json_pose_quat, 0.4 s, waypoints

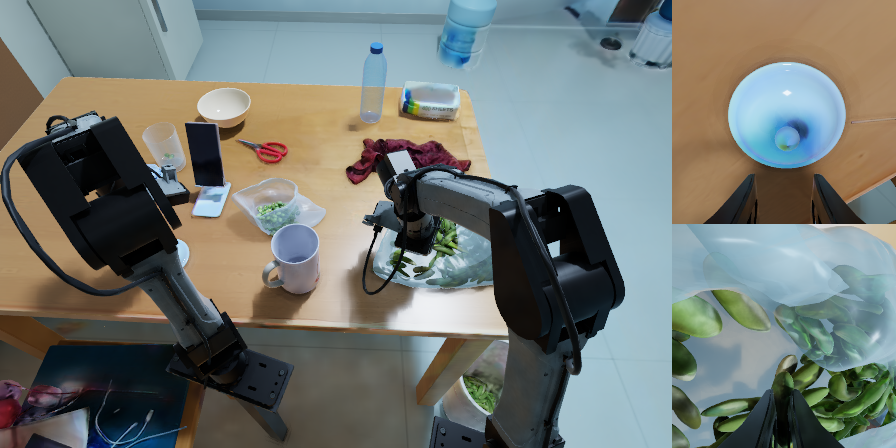R 356 -39 51, 37 -21 -90, 92 -6 39, 10. L 163 476 90, 0 0 -100, -45 -89 0, 31. Camera -124 -6 698, 57 19 -80, 32 -95 0
{"right": {"position": [0.356, -0.039, 0.051], "rotation": [0.208, 0.726, 0.652, 0.069], "gripper": 0.010}, "left": {"position": [0.163, 0.476, 0.090], "rotation": [0.002, 0.973, -0.233, 0.000], "gripper": 0.031}}

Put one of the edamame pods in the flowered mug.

{"right": {"position": [0.349, -0.032, 0.092], "rotation": [0.213, 0.732, 0.642, 0.084], "gripper": 0.008}, "left": {"rotation": [0.001, 0.973, -0.232, 0.000], "gripper": 0.032}}
